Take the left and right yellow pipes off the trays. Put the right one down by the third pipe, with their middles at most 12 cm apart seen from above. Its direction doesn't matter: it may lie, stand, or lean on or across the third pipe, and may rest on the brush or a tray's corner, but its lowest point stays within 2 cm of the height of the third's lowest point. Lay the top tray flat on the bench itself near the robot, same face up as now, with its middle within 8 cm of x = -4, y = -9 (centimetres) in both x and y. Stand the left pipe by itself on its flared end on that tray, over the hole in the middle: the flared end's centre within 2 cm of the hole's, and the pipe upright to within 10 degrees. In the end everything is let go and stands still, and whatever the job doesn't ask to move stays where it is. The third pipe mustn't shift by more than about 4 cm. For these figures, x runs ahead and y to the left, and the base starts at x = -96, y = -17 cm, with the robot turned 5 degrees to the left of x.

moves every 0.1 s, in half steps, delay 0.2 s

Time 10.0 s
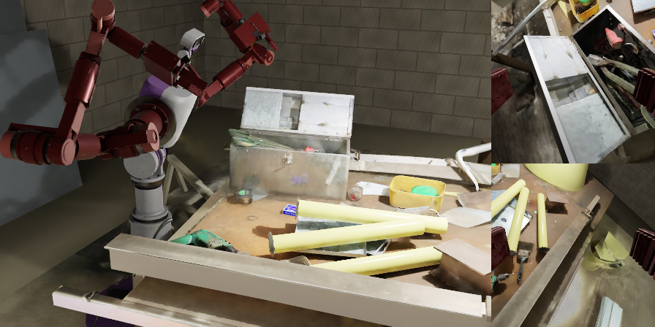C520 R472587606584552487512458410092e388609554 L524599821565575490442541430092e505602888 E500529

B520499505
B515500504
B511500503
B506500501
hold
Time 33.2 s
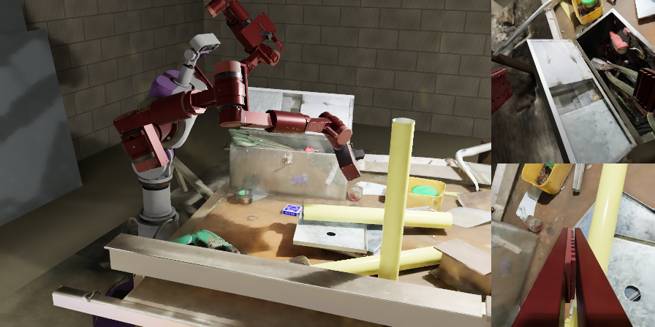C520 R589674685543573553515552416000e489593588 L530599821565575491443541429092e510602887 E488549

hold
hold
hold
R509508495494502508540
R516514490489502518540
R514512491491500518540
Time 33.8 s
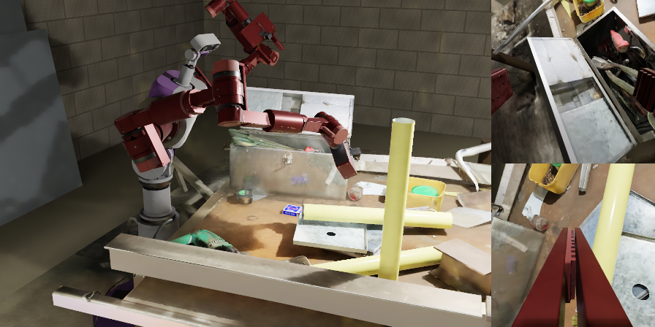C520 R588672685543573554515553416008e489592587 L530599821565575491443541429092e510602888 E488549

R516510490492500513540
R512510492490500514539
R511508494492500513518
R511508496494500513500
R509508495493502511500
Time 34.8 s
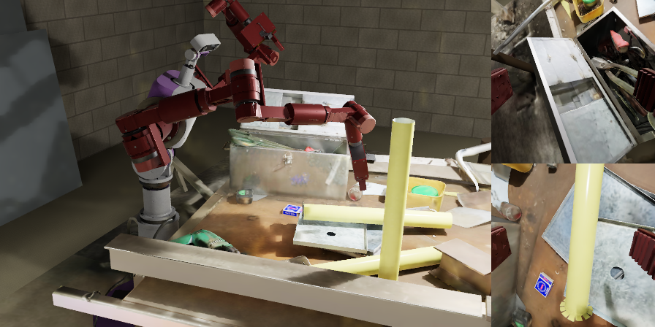C520 R594677680523588541501542409091e499595603 L530599821565575491443541429092e510602888 E488549

R503504497
R504504499497500503500
R505504496498500505500
R504502499498500505500
R502502499
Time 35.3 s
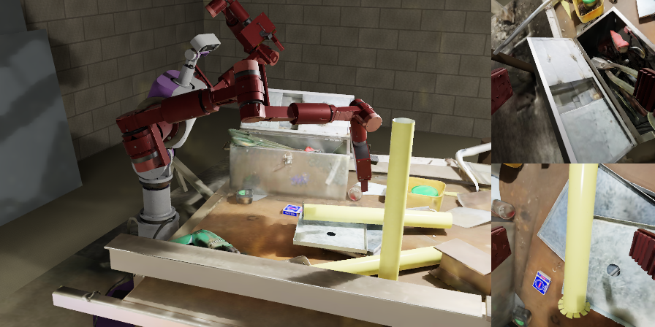C520 R595679679518590538499539408091e502596607 L530599821565575491443541429092e510602888 E488549

R502502499497500503500
R504502499
R504502499499500504500
R504502499498500505500
R504504499
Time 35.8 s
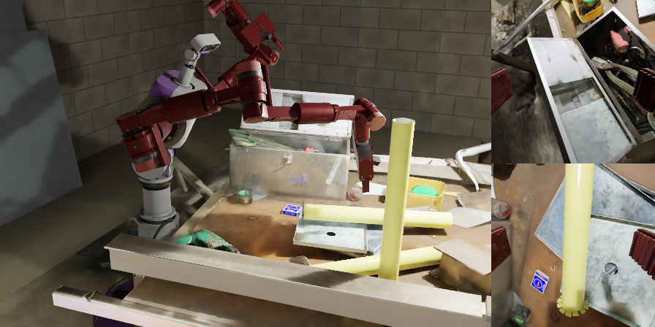C520 R596679679515592536498537407091e504597611 L530599821565575491443541429092e510602888 E488549

R502502499499500503500
R504502499498500505500
R504502499
R502502499499500503500
R503502497498502505500
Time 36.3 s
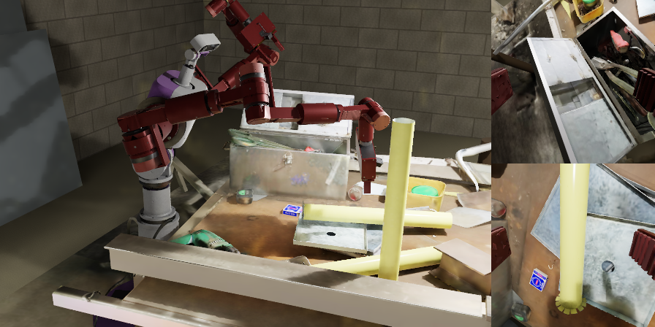C520 R597680678512593535496535406091e506599615 L530599821565575491443541429092e510602888 E488549

hold
hold
hold
hold
R499500503500498500500e499500498
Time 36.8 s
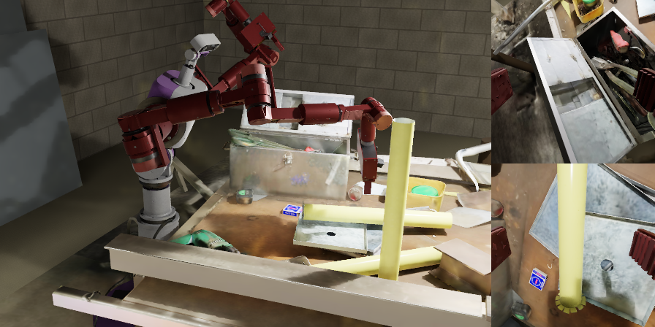C520 R597680678510594534495534406091e507601617 L530599821565575491443541429092e510602888 E488549

R501502510499496498500e502506499
R502504518499494498500e505514502
R500506525501492497500e508520506
R502508531501492496500e509526507
R507508533498490494500e513534513
R509508537498490494500e515540518
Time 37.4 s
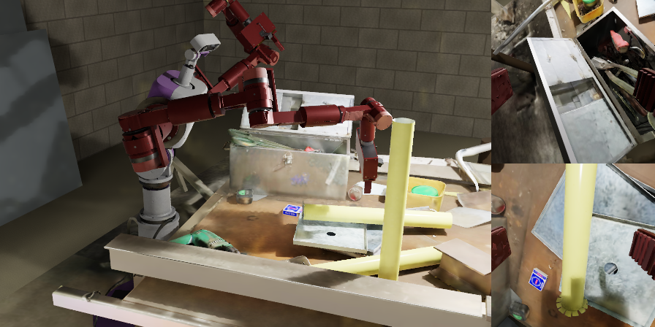C520 R598681682510594534500534406091e508604618 L530599821565575491443541429092e510602888 E488549

R510506541501490496500e515544518
R514506533501492496500e514544521
R517506530500494494500e511546519
R519506523500496494500e511546519
R521504518e510546522
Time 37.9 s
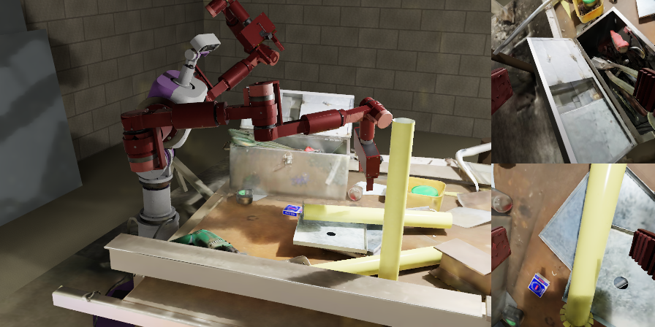C520 R601683692512593534510533406091e512615623 L530599821565575491443541429092e510602888 E488549

R522506509501500497500e508546525
R522508503499504498500e507544521
R521514493499506498500e505542520
R519518483500506500500e503540516
R516520480499508503500e503536520
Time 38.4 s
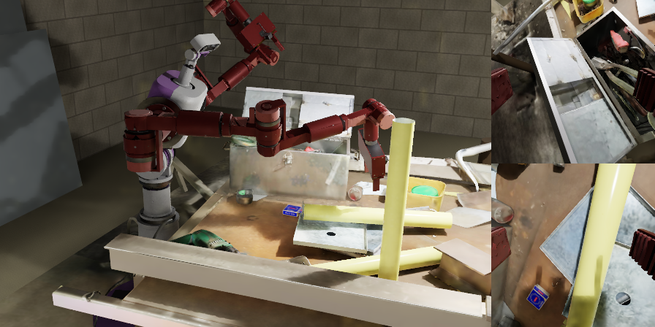C520 R607685694515593534511532406091e514627629 L530599821565575491443541429092e510602888 E488549

R513520476499508504500e503532520
R509524471499508504500e501530516
R504524475500508506500e500526513
R502526474498508507500e500520513
R501520478498506505500e501516508
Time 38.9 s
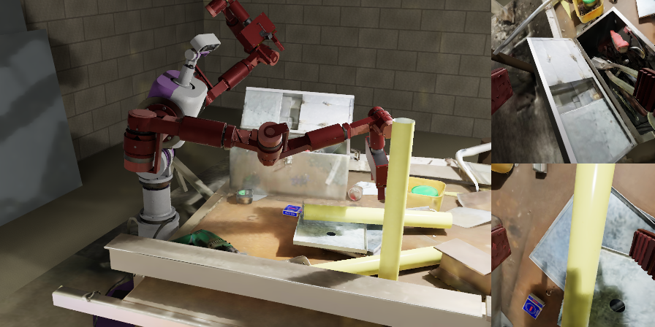C520 R611691688515594532503532405091e515636633 L530599821565575491443541429092e510602888 E488549

R499514485499504504500e500512506
R500508494e501508502
Re499502498
hold
hold
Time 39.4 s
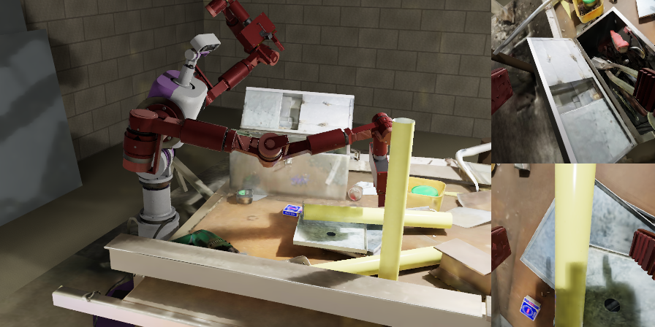C520 R611695684512594531498531405091e515640635 L530599821565575491443541429092e510602888 E488549

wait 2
R501496502e499504498
R505492507501500497500e499504504
R511488513501498496500e499506511
R514486516500498494500e502504523
R516482522502498493500e500508525
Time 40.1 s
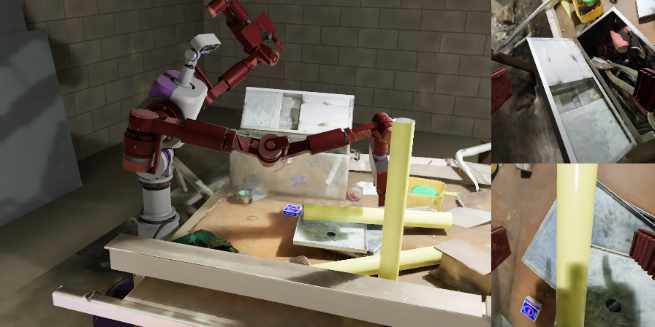C520 R611694684513594531498532405091e515640636 L530599821565575491443541429092e510602888 E488549

R518480521502498493500e501506534
R519482519502500493500e500506536
R517484518502500493500e499506539
R515488514502502495500e500506542
R513496506e499502545
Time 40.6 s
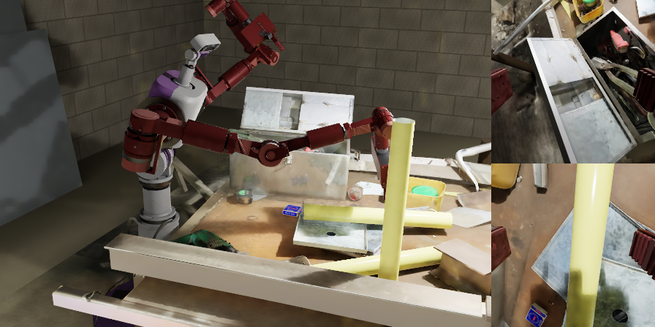C520 R616689689519593532501533406091e516641645 L530599821565575491443541429092e510602888 E488549

R508504504503502501500e498500543
R502514499503504503500e497502541
R495526493502504506500e496506537
R490536491501502508500e495504535
R484540491501502508500e494504532
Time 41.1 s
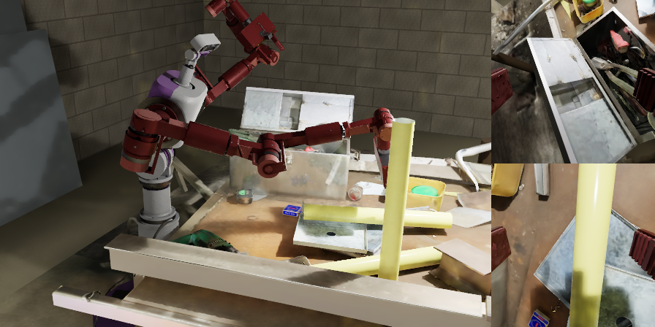C520 R619691689520592533499534406091e515642656 L530599821565575491443541429092e510602888 E488549

R478546493499502509500e493510530
R475548496499500511500e496504525
R475542496501500510500e496500518
R477536495501500508500e497502516
R481528500501500508500e498500511
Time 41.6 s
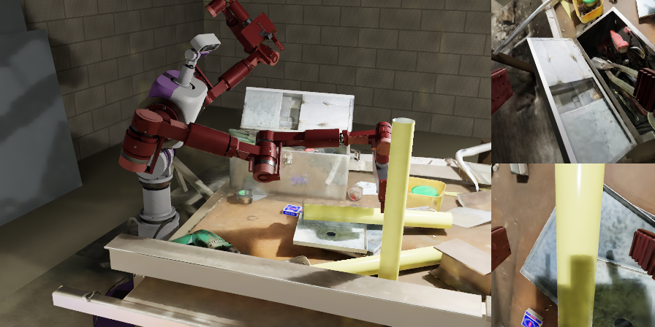C520 R614703687512594533495534406091e514643663 L530599821565575491443541429092e510602888 E488549

R490514501e499498504
R496504499e499502504
hold
hold
hold
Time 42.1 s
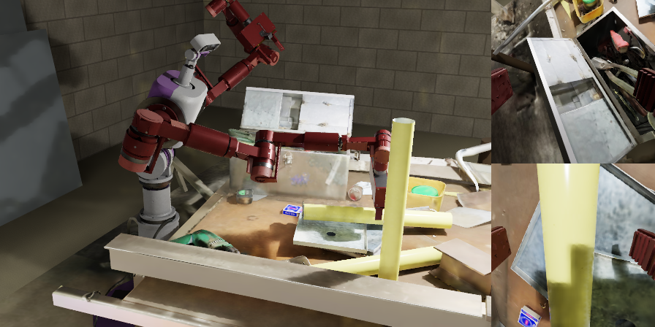C520 R610708687508594534493534406091e513644666 L530599821565575491443541429092e510602888 E488549

hold
R503496501e499498498
R507490502499500496500e501498497
R514480504500500494500e499500498
R520470508501500491500e501494491
R526462508501500489500e502494489
R527456512500500487500e504492486
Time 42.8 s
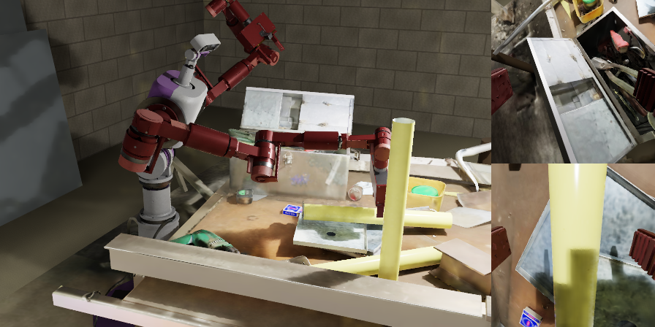C520 R612705688511593534495534406091e513644665 L530599821565575491443541429092e510602888 E488549

R531450515500500487500e504494486
R529448522499498485500e504490482
R527444522499498485500e502496482
R524448526499496485500e504494480
R519450530501496485500e501498478
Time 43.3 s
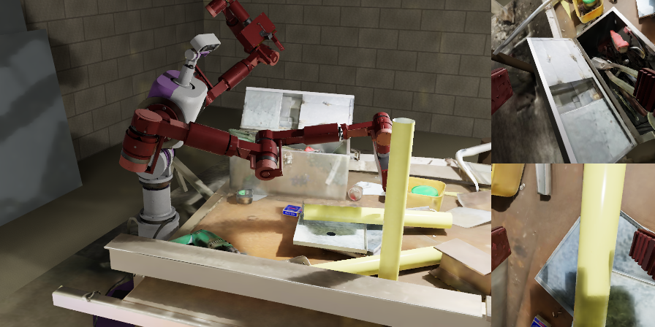C520 R620692693522591534500535406091e514643662 L530599821565575491443541429092e510602888 E488549

R512456534502496487500e502498476
R505464534501494489500e504492473
R500472530499492492500e503488472
R493482530500492494500e503490467
R488492527501494496500e503492465
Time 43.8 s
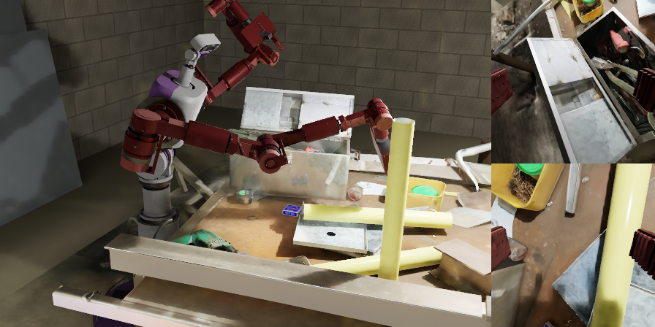C520 R623681702530588536509535407091e515642655 L530599821565575491443541429092e510602888 E488549

R483504523500494500500e502490463
R477514514499494503500e502488463
R475522507499496504500e501490460
R472532497498498507500e501488460
R469538490497498510500e499488460
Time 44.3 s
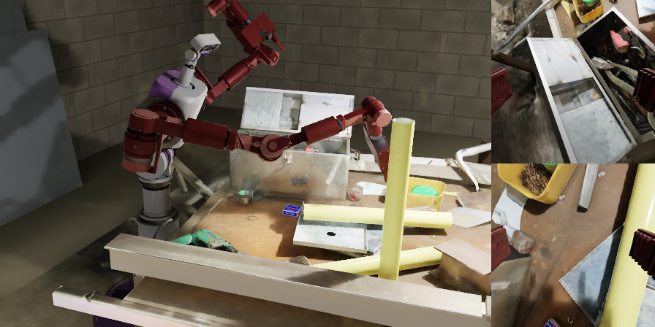C520 R618682708529588538515535407091e515640645 L530599821565575491443541429092e510602888 E488549

R469540479498500511500e499486460
R468540475500502513500e498486458
R470542468498504513500e496488459
R470542462498504513500e496486463
R473536459498506513500e495486461
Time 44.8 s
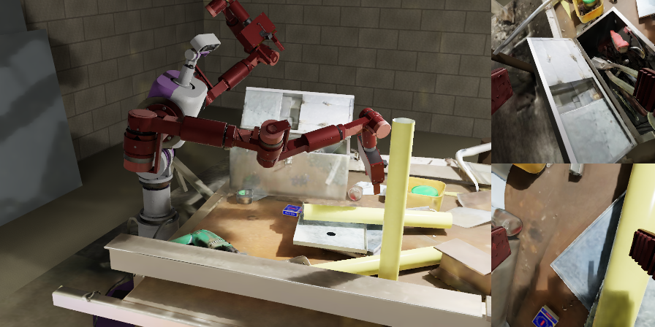C520 R609694705519591537511535407091e515637634 L530599821565575491443541429092e510602888 E488549

R475536458498508513500e495488466
R479530458499508511500e495488468
R479526463499506509500e495488472
R483524463497506510500e497490478
R488518470498506507500e497492486
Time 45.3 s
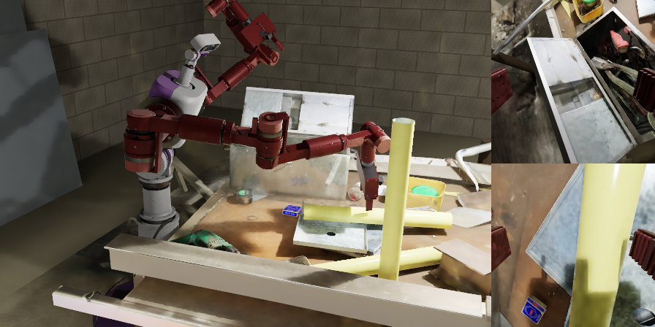C520 R602704694510593535501535406091e514634626 L530599821565575491443541429092e510602888 E488549

R492510482499504504500e497492486
R495504487e498496494
R501500496e499498496
hold
hold
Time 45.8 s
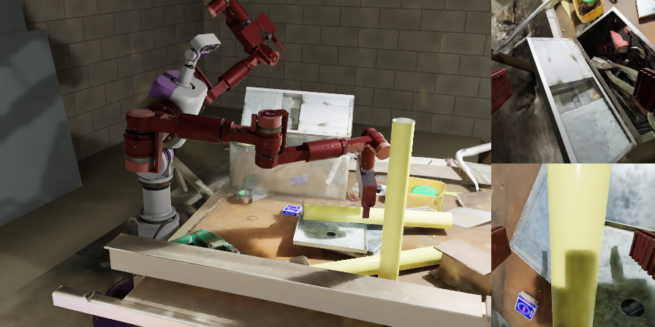C520 R600707689507594534496534406091e513633622 L530599821565575491443541429092e510602888 E488549

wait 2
R502524506500502500500e500512506
R507568519500504500500e502534523
R505578521e503538527
R502538512e500520513
R499506504
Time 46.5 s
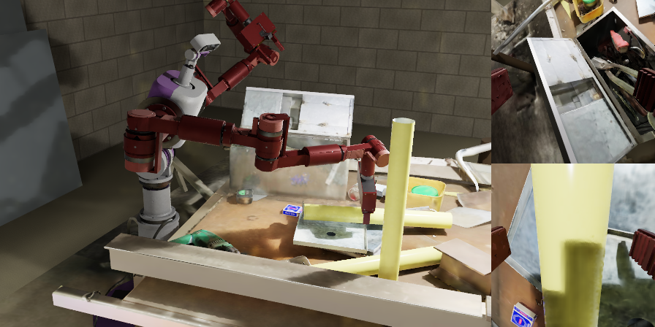C520 R601716690508594534494534406091e514636624 L530599821565575491443541429092e510602888 E488549

R505518502e500508506
R501508497
hold
hold
R500500500500502500460
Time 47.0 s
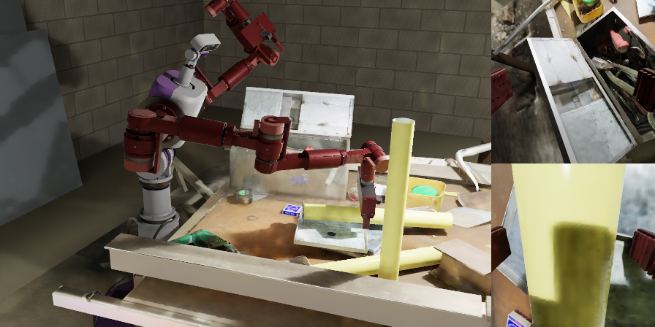C520 R602718691508594534494534406091e514638626 L530599821565575491443541429092e510602888 E488549

R500500500500502500460
R500500500500500500460
R500498500500500500460
R500498500500500500460
R500500500500500500460
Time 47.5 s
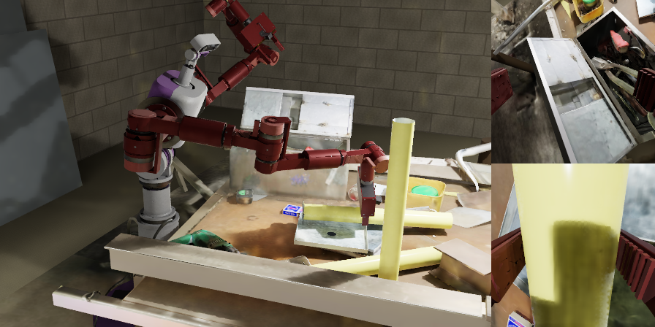C520 R601719691508594534494534406058e514638626 L530599821565575491443541429092e510602888 E488549

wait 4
R506488500501500496490e499494492
R520456502500498487490e497474480
R534420505498496477490e496450470
R540386505500496468490e491426456
R532366506500494464490e483408445
